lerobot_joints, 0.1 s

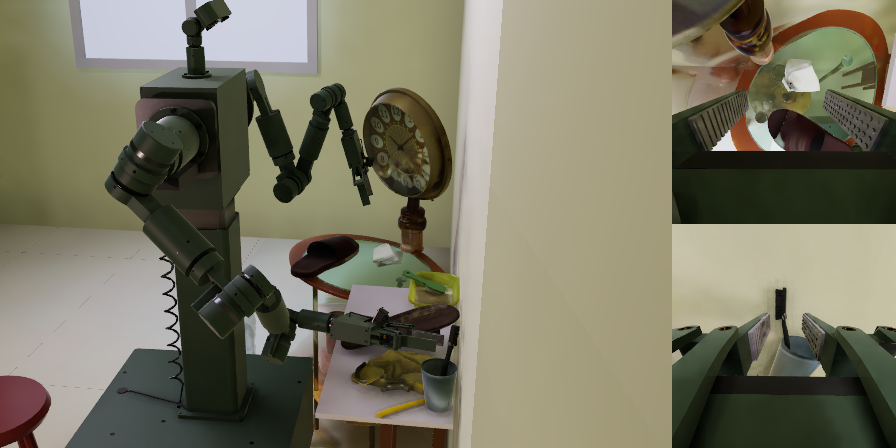R joints 144 -68 -36 81 -28 -104 -56, 575 -380 143, 94 -33 4, -33 -91 24, 41. L joints -108 -87 109 -140 -7 140 -24, 390 424 180, 29 -2 -96, -2 -100 2, 85. Camera 518 -1775 908, -10 93 -34, 99 10 0
{"right_j1.pos": 144.1, "right_j2.pos": -68.0, "right_j3.pos": -36.1, "right_j4.pos": 81.0, "right_j5.pos": -27.8, "right_j6.pos": -103.7, "right_j7.pos": -55.7, "right_grip.pos": 48, "left_j1.pos": -108.4, "left_j2.pos": -87.2, "left_j3.pos": 109.5, "left_j4.pos": -139.8, "left_j5.pos": -6.9, "left_j6.pos": 139.7, "left_j7.pos": -24.1, "left_grip.pos": 100}

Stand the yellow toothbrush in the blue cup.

{"right_j1.pos": 143.3, "right_j2.pos": -67.8, "right_j3.pos": -34.8, "right_j4.pos": 83.0, "right_j5.pos": -29.2, "right_j6.pos": -105.4, "right_j7.pos": -57.5, "right_grip.pos": 48, "left_j1.pos": -108.4, "left_j2.pos": -87.2, "left_j3.pos": 109.5, "left_j4.pos": -139.8, "left_j5.pos": -6.9, "left_j6.pos": 139.7, "left_j7.pos": -24.1, "left_grip.pos": 100}
